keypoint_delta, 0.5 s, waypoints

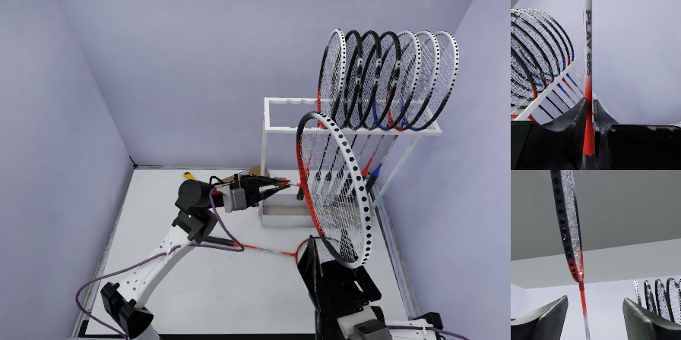R 137 477 223, -7 -93 35, 97 2 25, 55. L 78 562 403, 92 -39 -8, 19 60 -78, 7. Camera 1129, 1 78 62, 100 -2 0

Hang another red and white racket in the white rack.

R500500500496500499504500501 L504509506501501509504510499
